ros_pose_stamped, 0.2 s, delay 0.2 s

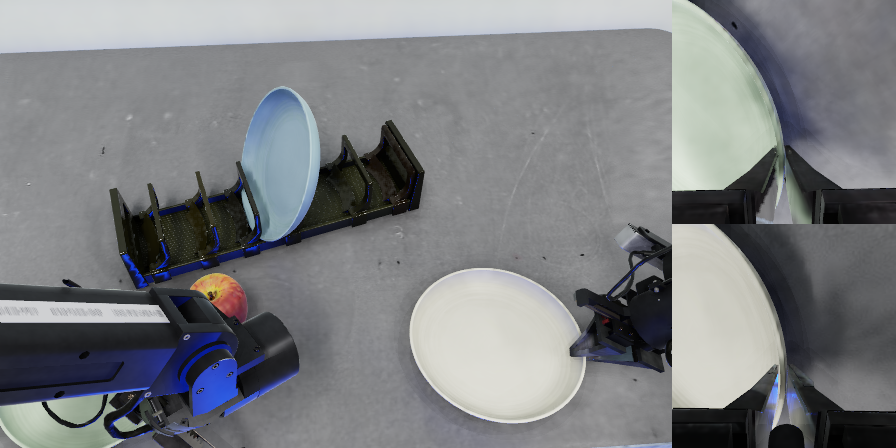R 233 -309 27, 11 48 -87, -19 -85 -49, 5. L 194 162 25, 27 41 -87, -50 -71 -49, 4. Camera -46 -15 621, 63 -4 -78, -6 -100 0
right_pose: {position: {x: 0.2334, y: -0.3093, z: 0.0275}, orientation: {x: -0.962, y: 0.106, z: -0.029, w: 0.251}}
right_gripper: {position: 0.0055}
left_pose: {position: {x: 0.1937, y: 0.1617, z: 0.0255}, orientation: {x: -0.923, y: 0.289, z: -0.070, w: 0.245}}
left_gripper: {position: 0.0040}

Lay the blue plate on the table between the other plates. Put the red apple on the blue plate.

right_pose: {position: {x: 0.2316, y: -0.3187, z: 0.0485}, orientation: {x: -0.962, y: 0.105, z: -0.028, w: 0.251}}
right_gripper: {position: 0.0224}
left_pose: {position: {x: 0.1886, y: 0.1538, z: 0.0455}, orientation: {x: -0.924, y: 0.286, z: -0.074, w: 0.244}}
left_gripper: {position: 0.0233}
